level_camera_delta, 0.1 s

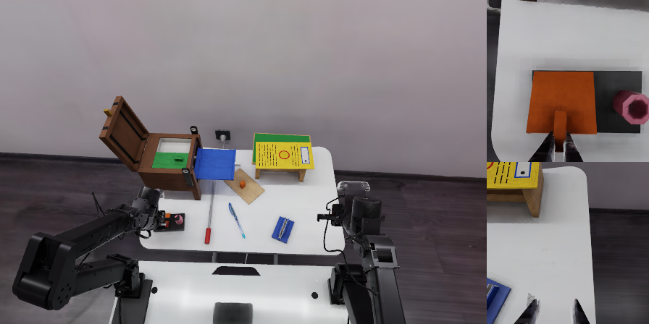R 270 778 376, 3 68 74, 100 0 -4, 22. L -308 935 406, -2 93 37, 100 0 5, 8. Camera 1007, -2 82 57, 100 2 0

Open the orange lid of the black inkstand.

R500500500500500500501 L501492513505500500499
